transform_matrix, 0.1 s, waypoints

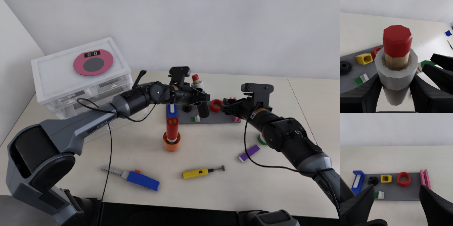R 360 -214 237, 80 16 -57, 11 -99 -13, 69. L 372 -87 241, 44 -69 -57, -45 -72 53, 41. Camera 3 -2 709, 53 3 -85, 7 -100 1
right matrix: 0.586 0.108 0.803 0.360 -0.040 -0.986 0.163 -0.214 0.809 -0.128 -0.574 0.237; gripper: 0.069
left matrix: 0.780 -0.446 0.439 0.372 -0.021 -0.720 -0.693 -0.087 0.626 0.531 -0.571 0.241; gripper: 0.041

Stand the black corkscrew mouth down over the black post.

right matrix: 0.505 0.230 0.832 0.344 0.041 -0.969 0.243 -0.189 0.862 -0.088 -0.499 0.242
left matrix: 0.852 -0.342 0.396 0.377 0.054 -0.697 -0.716 -0.065 0.520 0.631 -0.575 0.254; gripper: 0.000
